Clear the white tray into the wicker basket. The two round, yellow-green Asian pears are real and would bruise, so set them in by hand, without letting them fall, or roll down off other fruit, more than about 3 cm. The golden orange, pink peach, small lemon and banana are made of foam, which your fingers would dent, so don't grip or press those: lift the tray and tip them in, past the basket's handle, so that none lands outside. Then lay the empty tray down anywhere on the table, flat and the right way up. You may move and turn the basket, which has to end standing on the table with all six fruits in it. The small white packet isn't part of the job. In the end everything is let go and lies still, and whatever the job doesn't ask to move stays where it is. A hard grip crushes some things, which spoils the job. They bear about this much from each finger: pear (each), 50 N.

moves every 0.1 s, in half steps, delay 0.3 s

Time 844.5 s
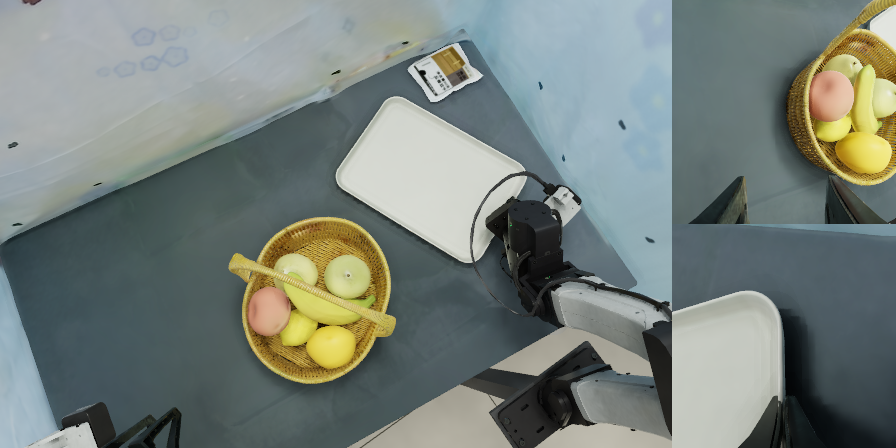C576 R582705310516564575577539450003 L451656223519571568587456521040

R498520492495504504498
R498520492495504504498
R500518493495502504498
R500510496
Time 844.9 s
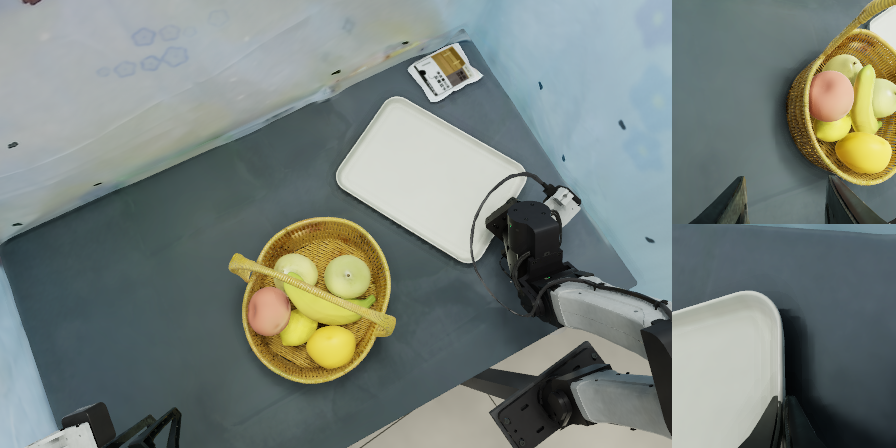C576 R582705310516564575577539450003 L451656223519571568587456521040

R499506497
R498504499
hold
hold
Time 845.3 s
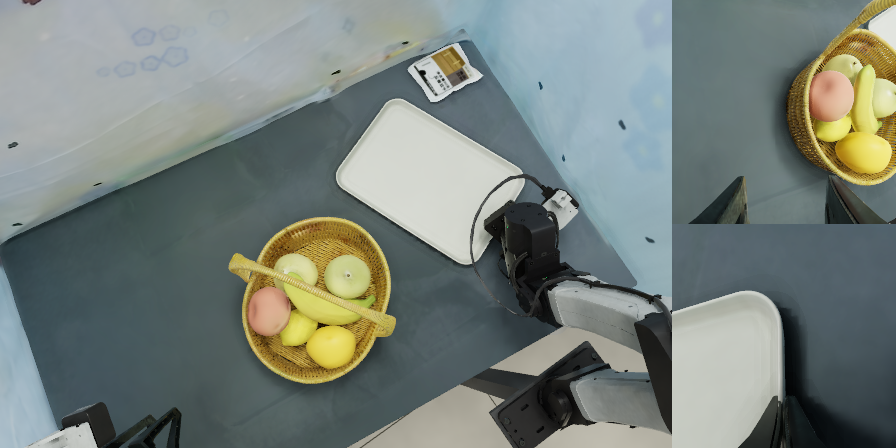C576 R581707309516566574576540448003 L451656223519571568587456521040

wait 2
R500500500500498500526
R500500500500498500526
R499504497498498499517
R503512490493498496500
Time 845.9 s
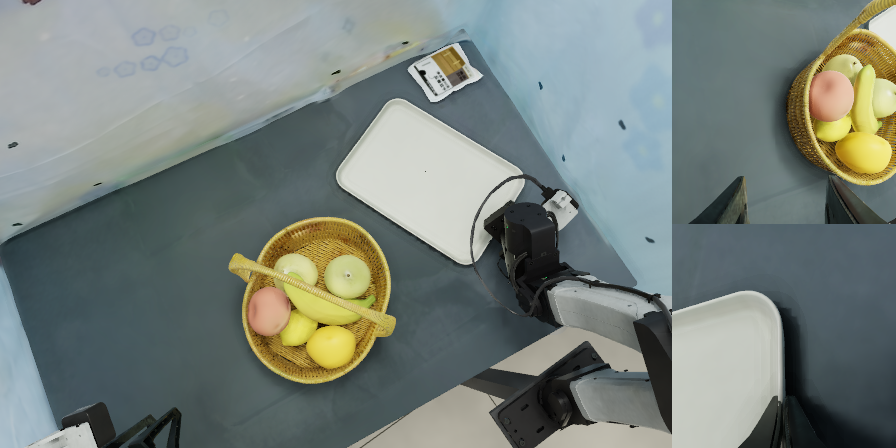C576 R581708309516566574575540448007 L451656223519571568587456521040

R504514489491498495500
R504514489491500495500
R507514483490498494500
R511514476485498494500
